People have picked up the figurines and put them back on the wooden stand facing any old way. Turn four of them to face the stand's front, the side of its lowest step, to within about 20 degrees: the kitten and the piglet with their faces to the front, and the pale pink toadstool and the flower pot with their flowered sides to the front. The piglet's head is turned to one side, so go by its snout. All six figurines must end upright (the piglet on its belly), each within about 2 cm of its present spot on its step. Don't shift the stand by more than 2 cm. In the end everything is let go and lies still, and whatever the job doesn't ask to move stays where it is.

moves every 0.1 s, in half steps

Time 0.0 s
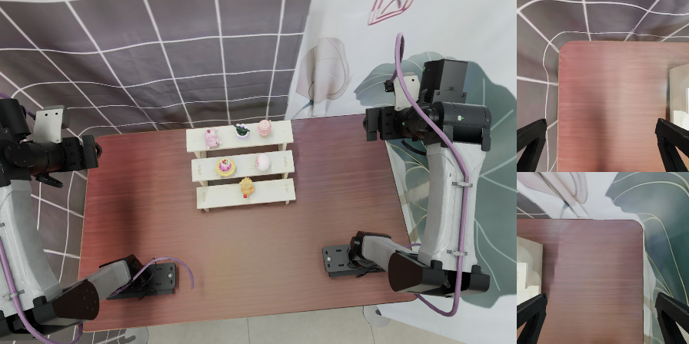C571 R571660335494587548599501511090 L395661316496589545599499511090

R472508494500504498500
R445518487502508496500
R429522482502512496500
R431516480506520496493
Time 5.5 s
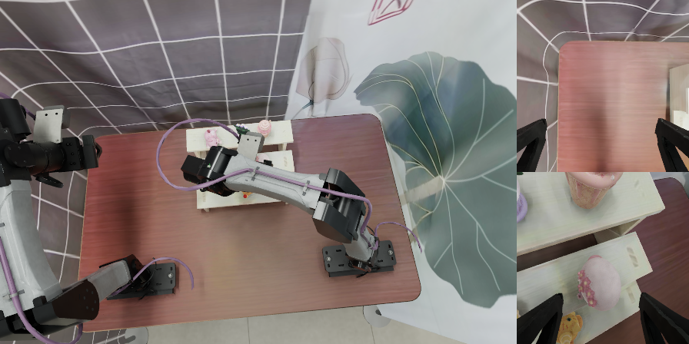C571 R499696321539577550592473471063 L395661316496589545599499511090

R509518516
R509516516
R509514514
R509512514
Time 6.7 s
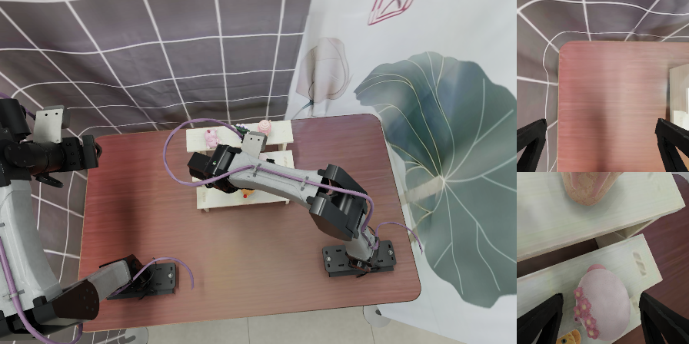C571 R501701324539578550592472472063 L395661316496589545599499511090

R502490502
R500494500
hold
hold
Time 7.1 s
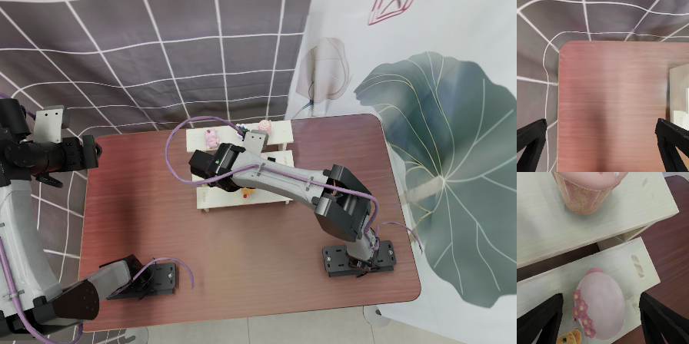C571 R501700324537578550592474472063 L395661316496589545599499511090

hold
hold
hold
R500502498498500500471
R500502498498500500471
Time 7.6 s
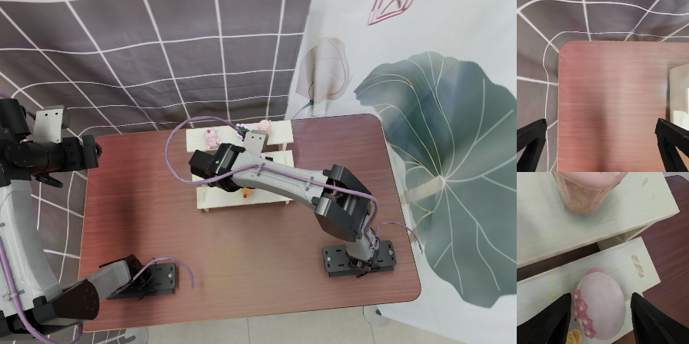C571 R501700324537578550592474472044 L395661316496589545599499511090

R500502498498500500485
R500502498498500500494
R500502498498500500495
R500502498498500500495
R500496498498500500504
R500488498
R504478504
R509466510
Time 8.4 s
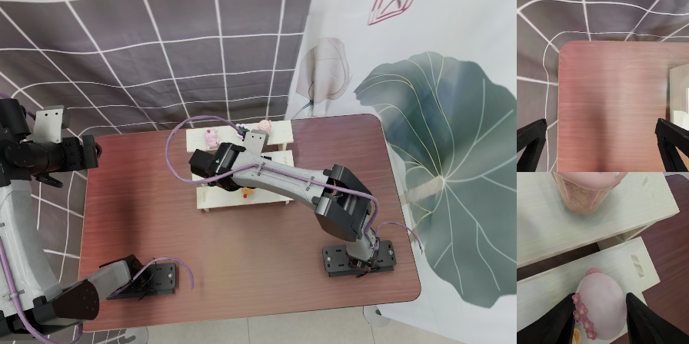C571 R501700324537578550592474472040 L395661316496589545599499511090

R507468510500484500500
R505470510502466500500
R500476504504452500500
R492482506504446502500
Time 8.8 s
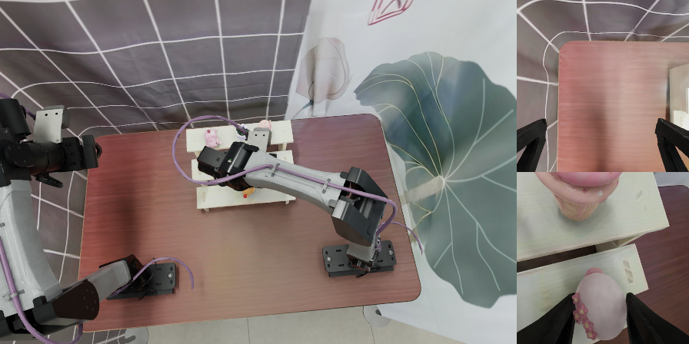C571 R504697324531580552595473486040 L395661316496589545599499511090

R483486513506442502500
R477488515506442504500
R473488516506440504500
R473486516506440506500
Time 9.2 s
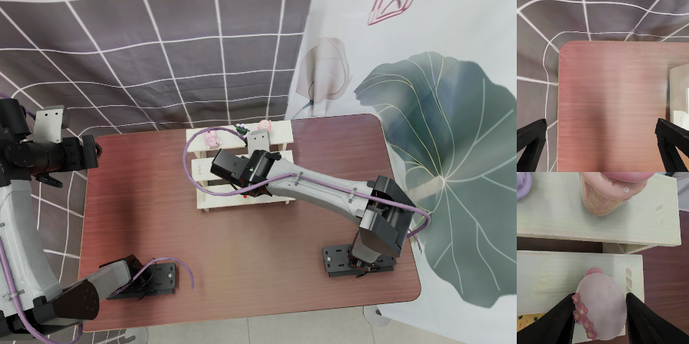C571 R505697324516581557595472513040 L395661316496589545599499511090

R473486516506440506500
R471486516506440508500
R467484514508440508500
R465484514509440510500
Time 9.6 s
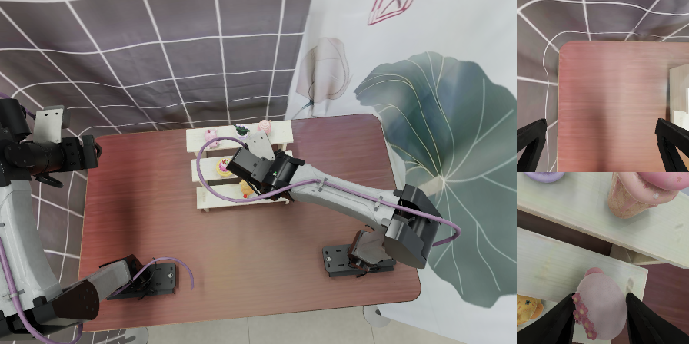C571 R506698324500582558588472539040 L395661316496589545599499511090

R465482512507438510500
R465482512507438510500
R465480510507438510500
R462480508509436510500
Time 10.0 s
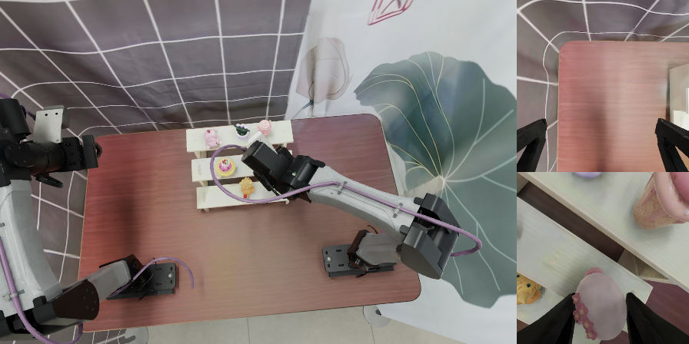C571 R505698325484583554574474562040 L395661316496589545599499511090

R462480506507436512500
R462480506507436512500
R462478506507436512500
R462478504509434512500
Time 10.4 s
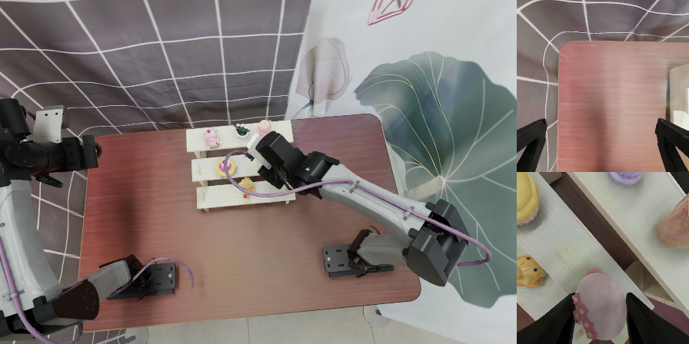C571 R505699325471584547557476578040 L395661316496589545599499511090

R464478502509434512500
R466478500509434514500
R466476500507434514500
R466476498507434514500
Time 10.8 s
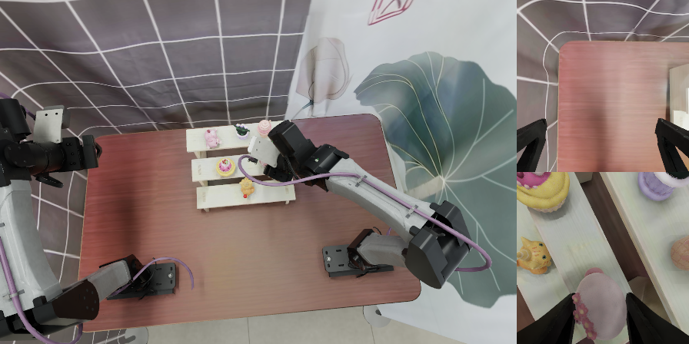C571 R505699325459584536534478591040 L395661316496589545599499511090

R468484498507450514500
R468490498507466512500
R468498500507478510500
R472506506505486510500
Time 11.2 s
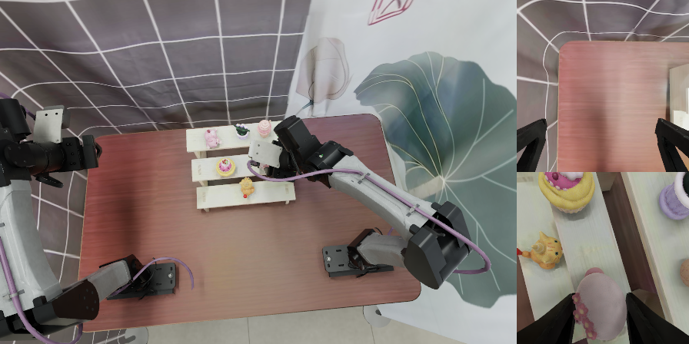C571 R503698324451582528517478596040 L395661316496589545599499511090

R476510507504492508500
R476510507502494508500
R477506509504496508500
R478504509502496508500
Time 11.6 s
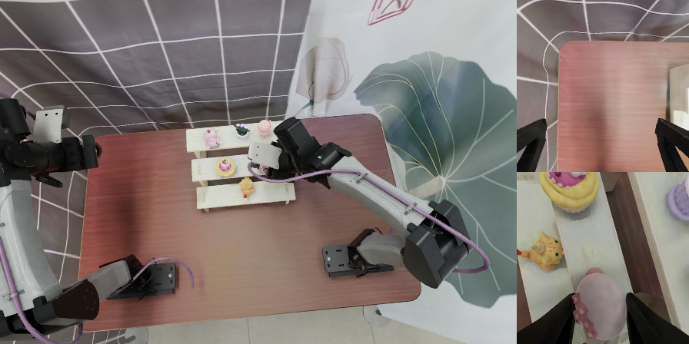C571 R503700324450582528516477596040 L395661316496589545599499511090

R480504509502496508500
R482504507502496506500
R482504505500496506500
R484504505
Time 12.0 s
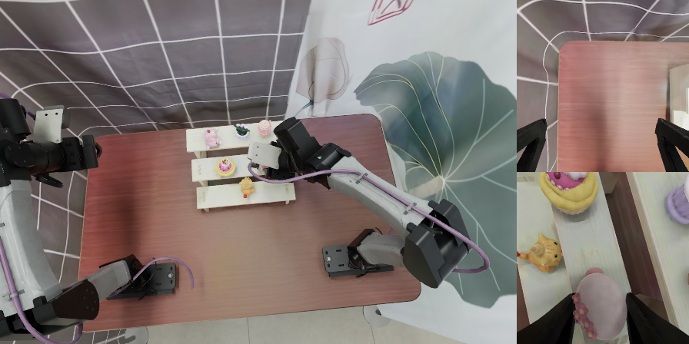C571 R502700325449581528515476596040 L395661316496589545599499511090

R484504505
R486504505
R490504503
R496504500
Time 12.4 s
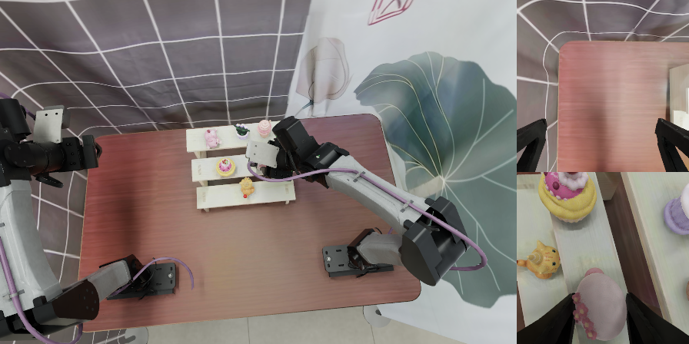C571 R500700326446580528515476596040 L395661316496589545599499511090

hold
R502504498
R502504498
R502504498
R502504498
R502504498
R502504498
R502502498
R502502498
R502504498500500498515
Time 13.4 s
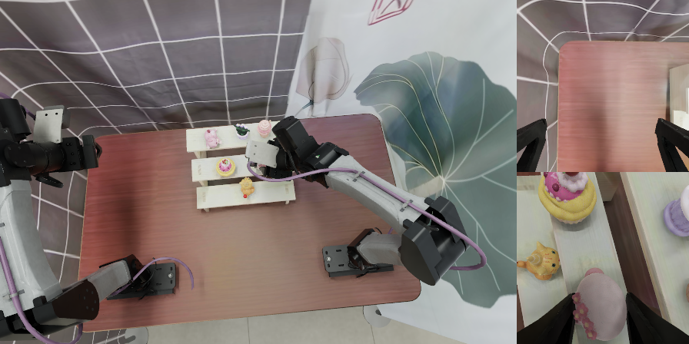C571 R500700326446579528515476596040 L395661316496589545599499511090

R502502498500500498515
R502500498500502498510
R500490502
R500486504
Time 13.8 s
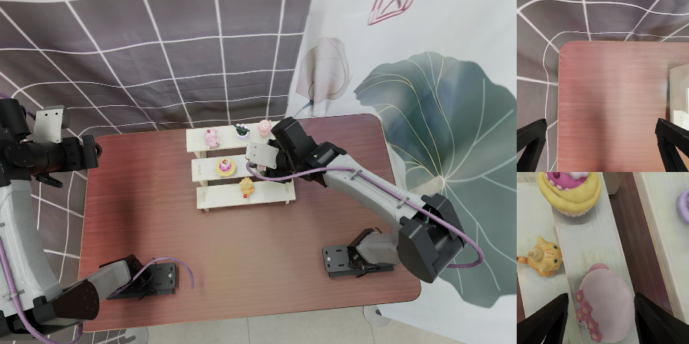C571 R501702325448581526514478597054 L395661316496589545599499511090

R498486506506502504500
R506476502504502504500
R512466497
R523454491
R531446486
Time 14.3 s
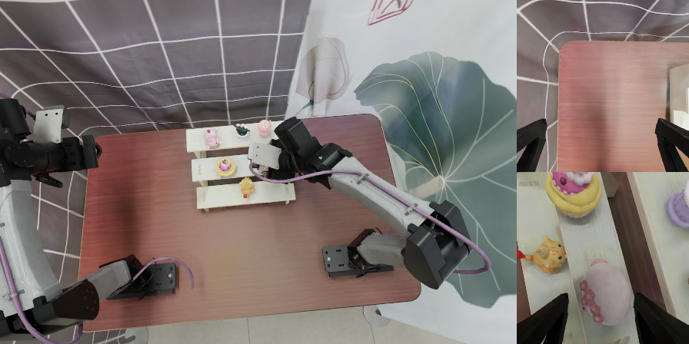C571 R502699324447581527515477596054 L395661316496589545599499511090

R533428480500500498500
R530410472498496498500
R501392484493492490500
R480386493485490485500
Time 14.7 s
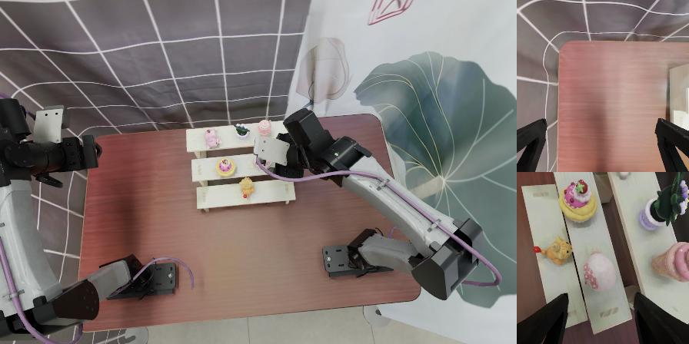C571 R505683323448581528515477596054 L395661316496589545599499511090

R457400519479490477500
R450426533472488472500
R460470540470490470500
R470496540472490470500
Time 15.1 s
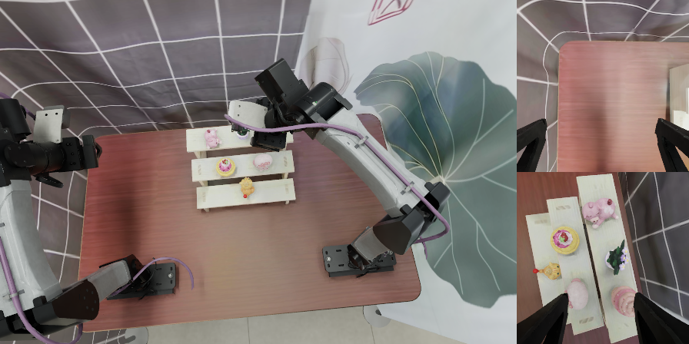C571 R494668333454586520510483598054 L395661316496589545599499511090

R484510531474490473500
R495510514479492479500
R501520512481494485500
R504528508483494487500
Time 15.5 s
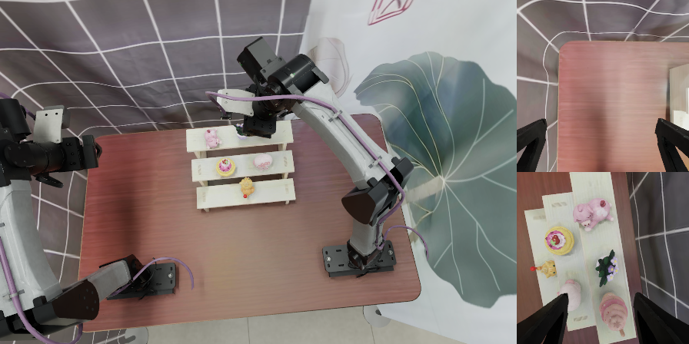C571 R491669338461591512506490599054 L395661316496589545599499511090

R499532514485494489500
R495532516487494491500
R495526514490494493500
R495520510490494495500
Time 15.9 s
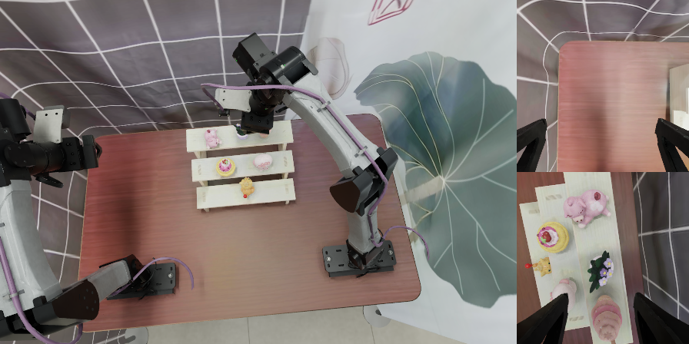C571 R490672341465593508504494600054 L395661316496589545599499511090

R494516508492494496500
R496518508492494496500
R496520508490496497500
R496520508492496496500
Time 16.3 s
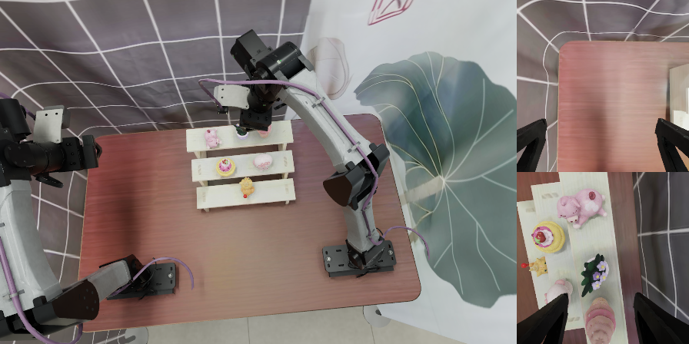C571 R490674343467594506503495600054 L395661316496589545599499511090

R496516504492496498500
R498514498492496498500
R498508498494496498500
R498508498494496500500
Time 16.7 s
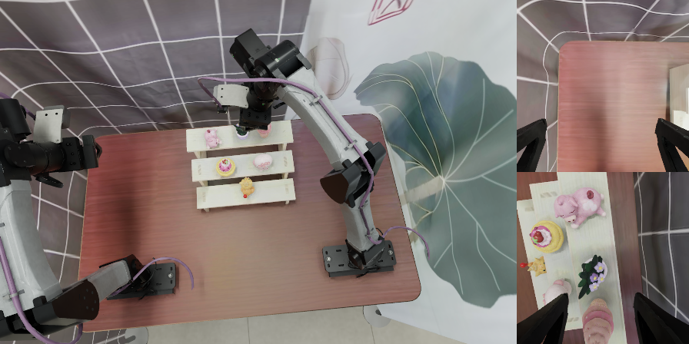C571 R489674344467594505503496600054 L395661316496589545599499511090

R498510498494498500500
R498512498494498498500
R498512498494498498500
R498510498
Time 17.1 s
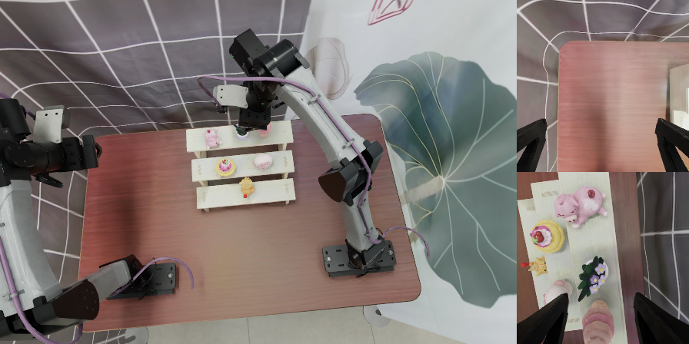C571 R489675344468595503502498600054 L395661316496589545599499511090

hold
R502496498
R502496500
R502496500
R500496500
R500496500
R500496500
R500496500
R500496500
R500496500
R498516496498502496500
R494534492491502490500
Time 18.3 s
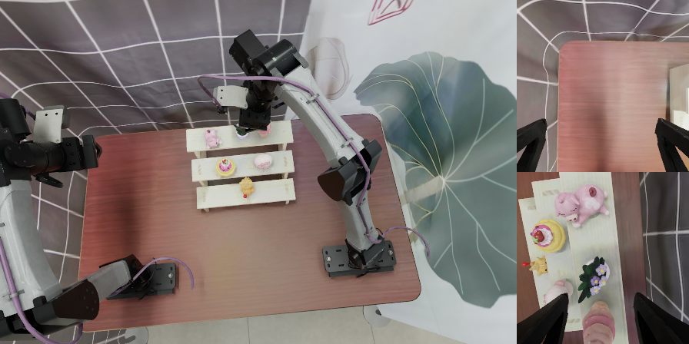C571 R489676343468595501501499600054 L395661316496589545599499511090

R490550493489502489500
R490556495489502487500
R488560495489502485500
R490552497491502486500
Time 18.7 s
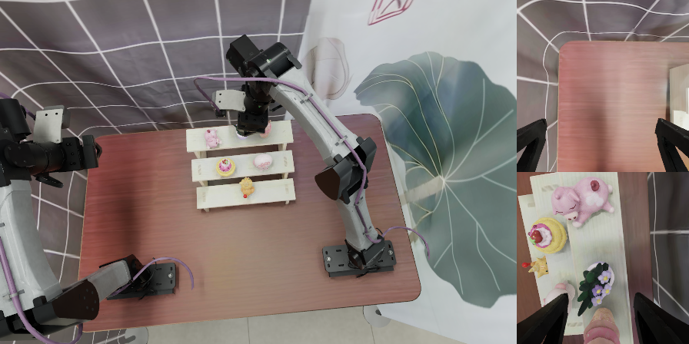C571 R488681343471596497501503600054 L395661316496589545599499511090

R492548496491502488500
R494540498493502490500
R494540496495502490500
R494544496493500488500
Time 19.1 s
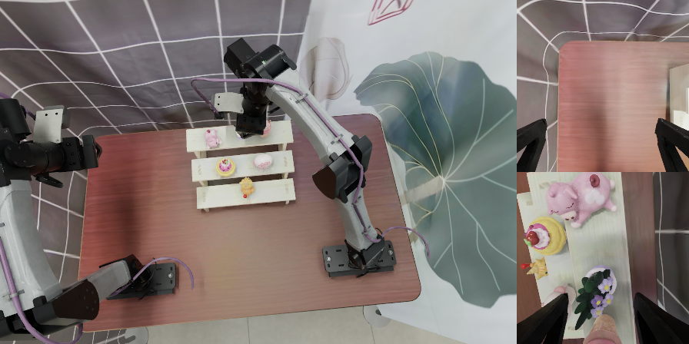C571 R488684342473596495502505600054 L395661316496589545599499511090

R492548496493500488500
R492544498495500490500
R492536500498502492500
R494530500498502492500
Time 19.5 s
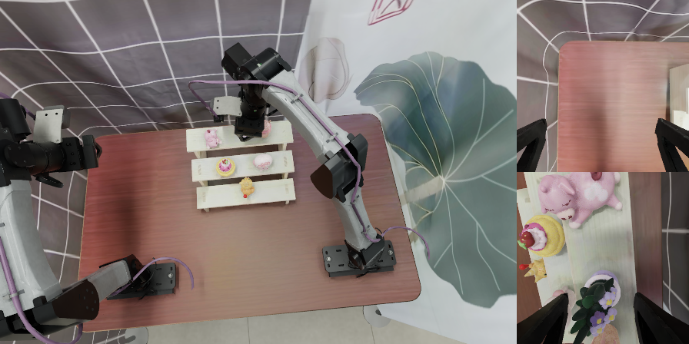C571 R487687342475596493501508600054 L395661316496589545599499511090

R494524502500502494500
R496524500500500494500
R496524502500500494500
R496524500500500492500
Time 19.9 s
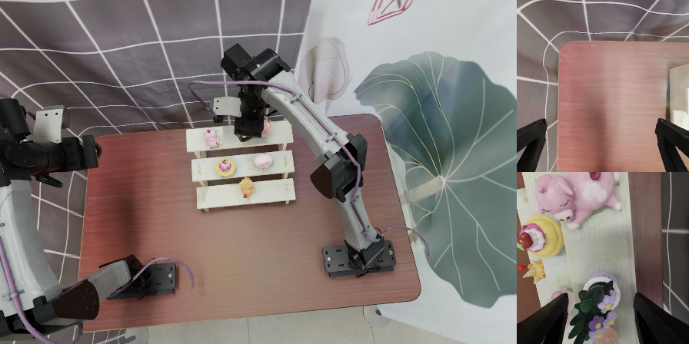C571 R487688342475597493502508600054 L395661316496589545599499511090

R496520500500500494500
R498516500
R500508502
hold
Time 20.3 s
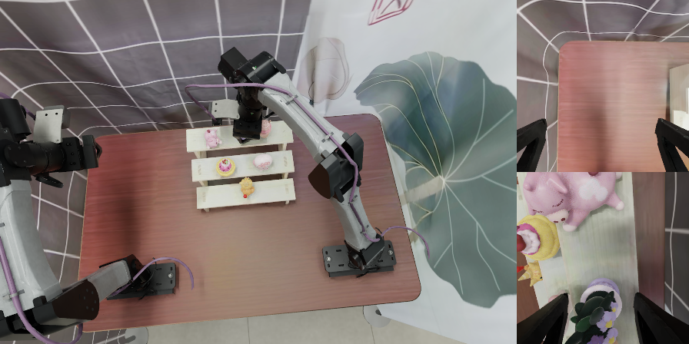C571 R487690342477597493502508600054 L395661316496589545599499511090

hold
hold
R502500500498502500473
R502500500498500500473
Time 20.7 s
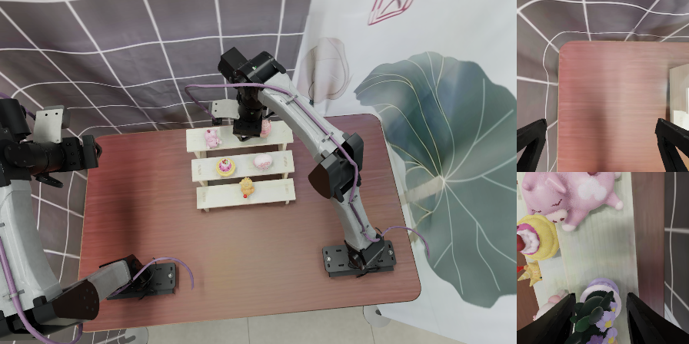C571 R487690342477597493502508600042 L395661316496589545599499511090

R500500500498500500485
R500498500500500500493
R500498502500500500493
R500498502500500500493
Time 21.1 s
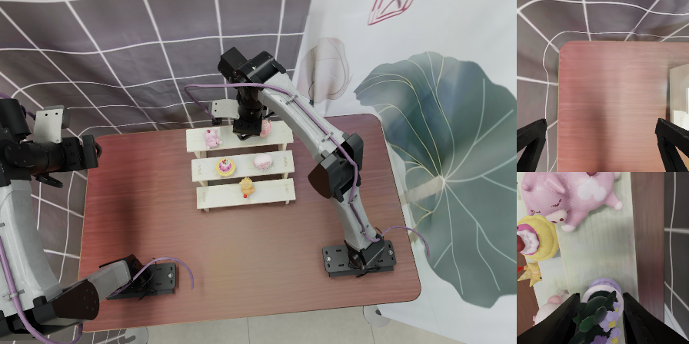C571 R487690342477597493502508600034 L395661316496589545599499511090

R488478501506502506490
R476456497511502509490
R478458497506544504490
R484464497500584496490
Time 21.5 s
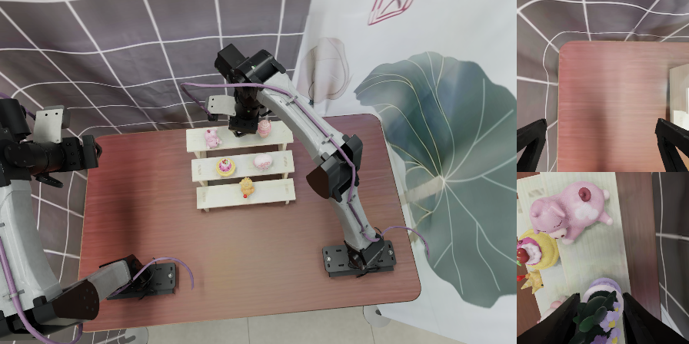C571 R484687343475597497511505599034 L395661316496589545599499511090

R496484494489618491504
R504484498489636491500
R506482502492646494490
R508480504494652496490
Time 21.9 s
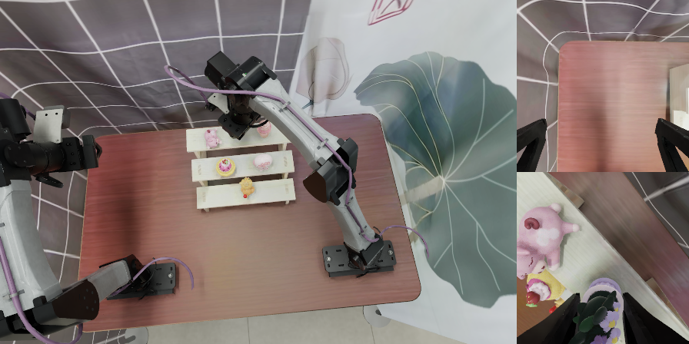C571 R483688341483598504567508574034 L395661316496589545599499511090

R508480504498654500490
R508478506502654504490
R508476506506656508504
R510476505509656510500
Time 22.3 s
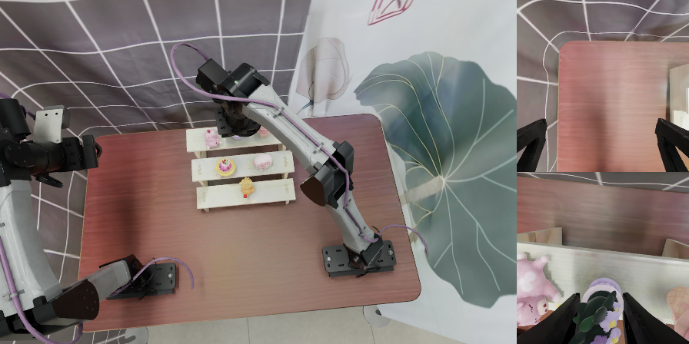C571 R483688341490599511598508520034 L395661316496589545599499511090

R510476507513656513490
R512476507517656515490
R513476509521656519490
R513478509523656523490
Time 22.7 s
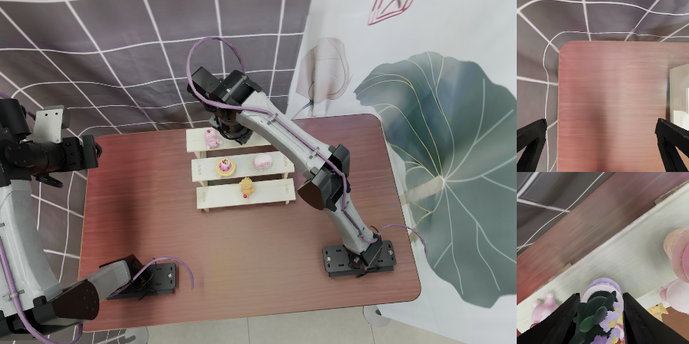C571 R482687341498598521581514442034 L395661316496589545599499511090

R519486509521614513490
R526494506514572503490
R530500504508538494490
R532502500503520490504
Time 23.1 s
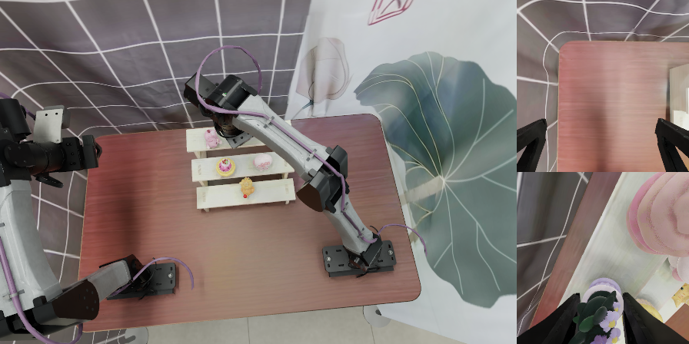C571 R483688341503597524554519418034 L395661316496589545599499511090

R532500500503512488500
R534504498501508486490
R532504500501506486490
R528506500503504488490
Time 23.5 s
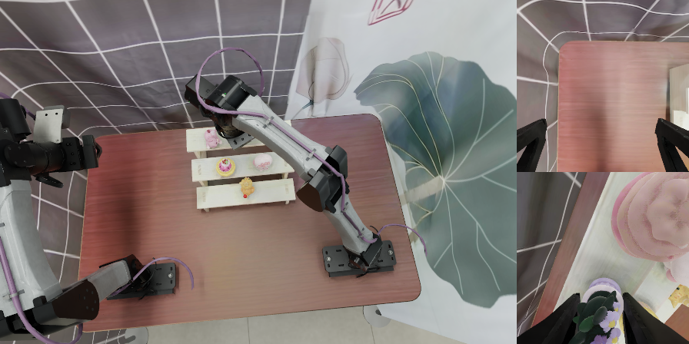C571 R485689340506597523552517416034 L395661316496589545599499511090

R524506503503502490504
R522504503506502492500
R518498503506502494490
R518498503506502492490
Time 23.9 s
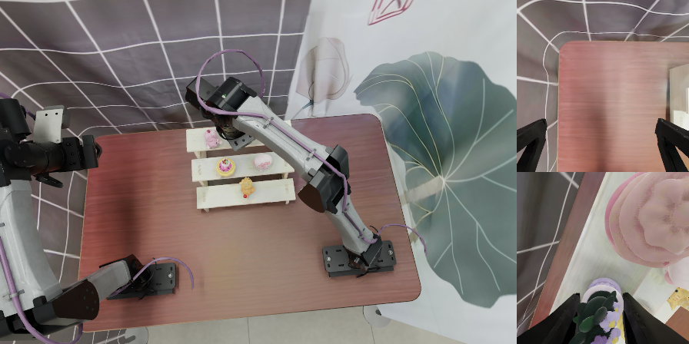C571 R485690340507597523552516416034 L395661316496589545599499511090

R518498505504502492490
R518498505504502492504
R518498505504502492500
R518498503504502492490
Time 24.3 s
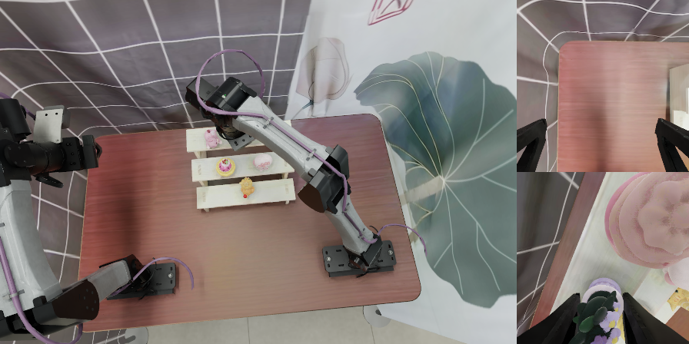C571 R485690340507597523552517416034 L395661316496589545599499511090

R516498503504500492490
R514498501
R512498499502500496504
R508498498
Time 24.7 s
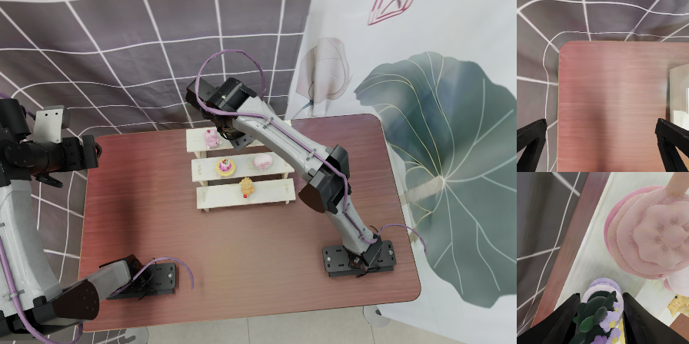C571 R487690341509596525552517416034 L395661316496589545599499511090

R506498498500500498490
hold
hold
R498498498498500502504
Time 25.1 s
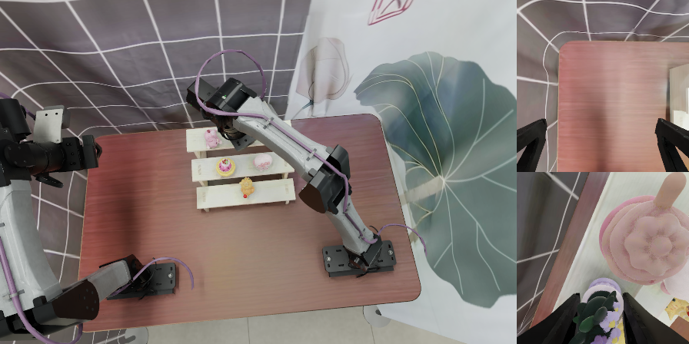C571 R488690341511596525552516416034 L395661316496589545599499511090

hold
R498498498498500502490
R498498498
R496498498
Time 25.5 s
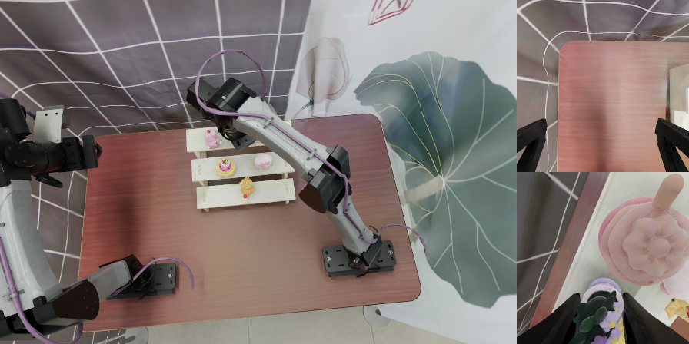C571 R488690341511596525552516416034 L395661316496589545599499511090

R496498498498500502504
R496498498
R492498500500500504490
R490498503
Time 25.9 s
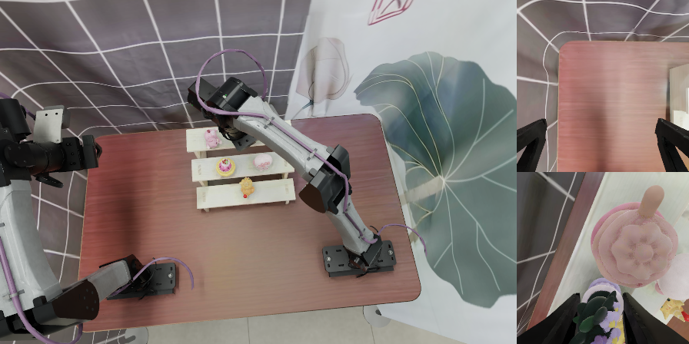C571 R489690340512596524552514416034 L395661316496589545599499511090

R490500505
R490500505502500504504
R490498505502500504523 L529504508498498498495
R492498504502500504522 L557510517494496498495
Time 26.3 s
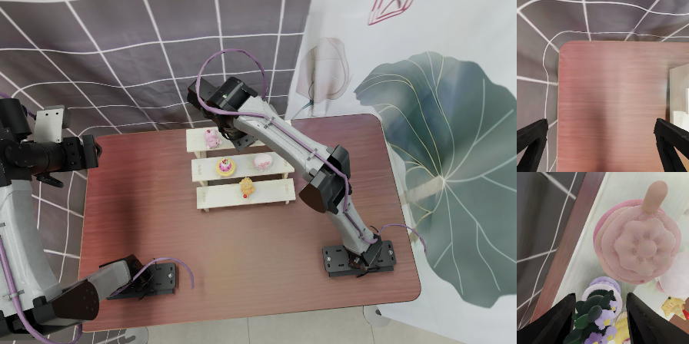C571 R488689340511596524552515416048 L397661316496589545599499511086

R494502502502500502514 L573514524492494498500
R496496498502498502500 L576518526490488497495
R498486494502498502500 L568518526488482499495
R500480494504500504500 L564514526490480499500
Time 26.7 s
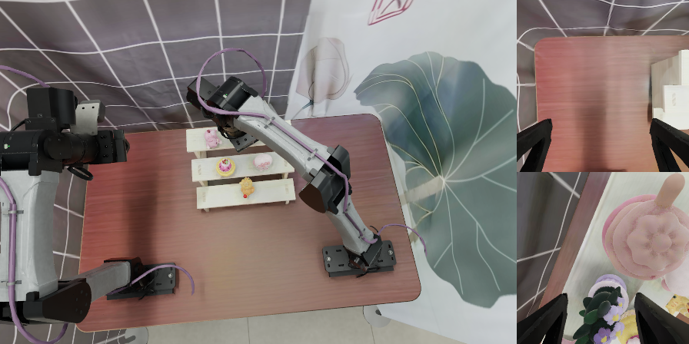C571 R487689341510596525551517416055 L412664321499592540600497508081

R499464490506500506500 L566510526492478500495
R499450486509498510500 L566508524492478500495
R497436482511498511500 L565510522492478500500
R501416478515496515500 L564512524492478500494
